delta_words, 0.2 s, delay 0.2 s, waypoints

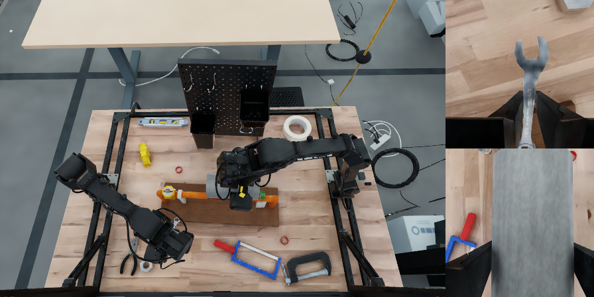R 11 795 266, -37 93 2, 6 1 100, 66. L -211 935 129, 0 100 0, -95 0 30, 11. Camera 1029, -3 89 45, 100 3 0

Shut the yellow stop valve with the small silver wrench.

R right 45 up 25 tipaway 0 close 14 L left 35 up 30 away 25 ccw 7 close 11
